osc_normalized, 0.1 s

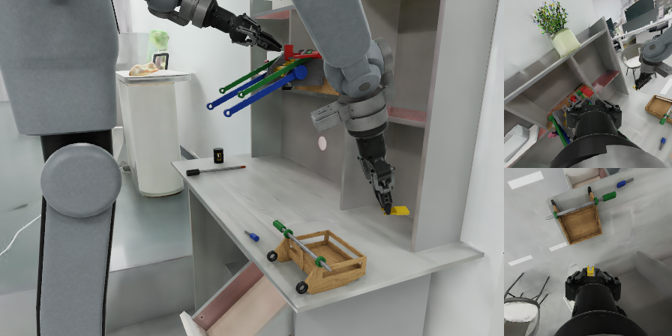R 544 -341 121, 36 3 -93, 32 93 16, 22. L 471 -8 432, 85 -31 -42, -50 -72 -49, 17. Camera 25 -881 410, 38 88 -28, 92 -40 0

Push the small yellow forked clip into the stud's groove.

[-0.017, 0.031, 0.055, 0.036, -0.023, 0.101, 1.00, 0.000, -0.034, -0.005, 0.059, -0.040, -0.090, 0.68]
